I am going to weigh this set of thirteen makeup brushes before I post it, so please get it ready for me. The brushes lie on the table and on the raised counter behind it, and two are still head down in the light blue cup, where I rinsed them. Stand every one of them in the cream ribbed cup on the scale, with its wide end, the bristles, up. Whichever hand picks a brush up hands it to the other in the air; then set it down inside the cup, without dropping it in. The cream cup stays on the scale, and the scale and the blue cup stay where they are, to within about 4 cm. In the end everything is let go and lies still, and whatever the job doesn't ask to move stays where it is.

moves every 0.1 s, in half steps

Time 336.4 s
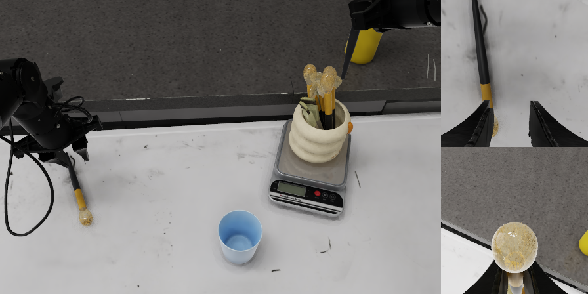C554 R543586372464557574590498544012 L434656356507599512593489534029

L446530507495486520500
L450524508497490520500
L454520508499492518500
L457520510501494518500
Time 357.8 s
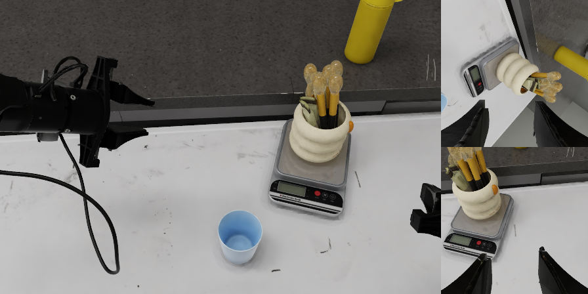C554 R567616318504557582600501495038 L473615349563563545522429567036

R507500518502502494500
R507500518502502494500
R507500518504500494500
R507500518502500494500
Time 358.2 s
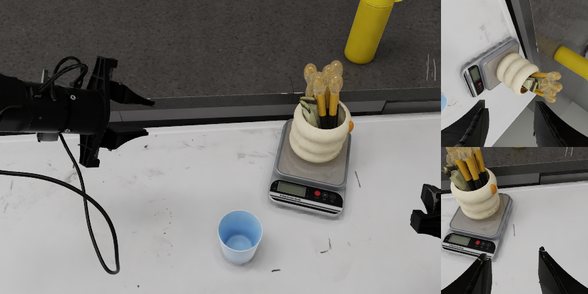C554 R567616318505557582600501494038 L473615349563563545522429567036

R503500518502498494500
R503500514
R504498510
R502498506
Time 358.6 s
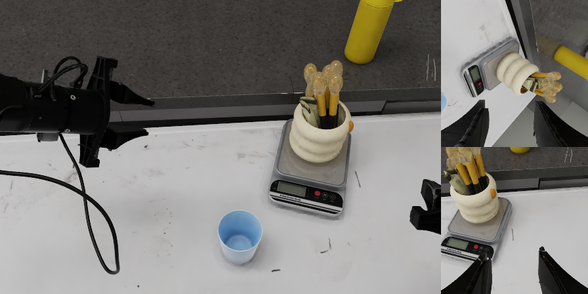C554 R568615319505555583600499495038 L473615349563563545522429567036

R502498504
hold
hold
hold
hold
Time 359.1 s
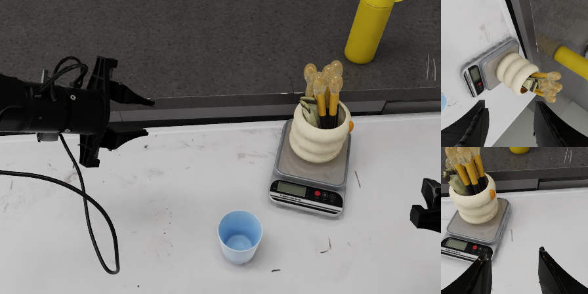C554 R568615320505555583600499495038 L473615349563563545522429567036

hold
hold
hold
hold
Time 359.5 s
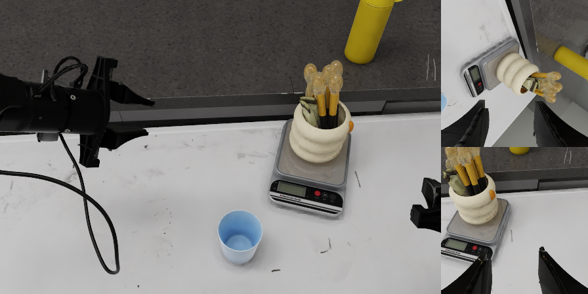C554 R568615320505555583600499495038 L473615349563563545522429567036

hold
hold
hold
hold
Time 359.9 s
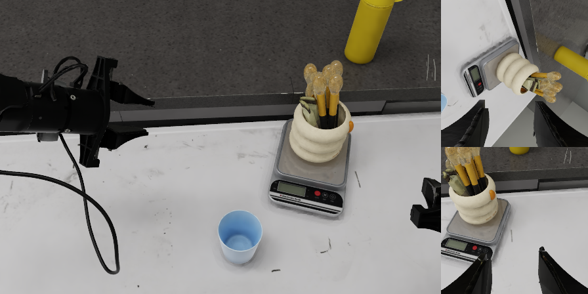C554 R568615320505555583600499495038 L473615349563563545522429567036

hold
hold
hold
hold
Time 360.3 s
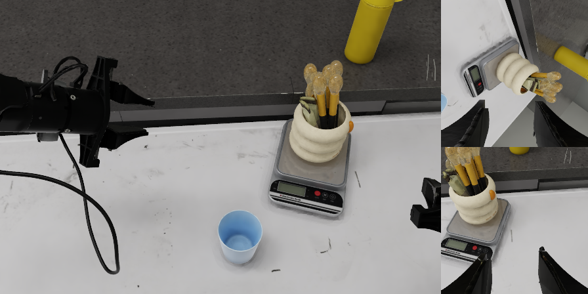C554 R568615320505555583600499495038 L473615349563563545522429567036

done
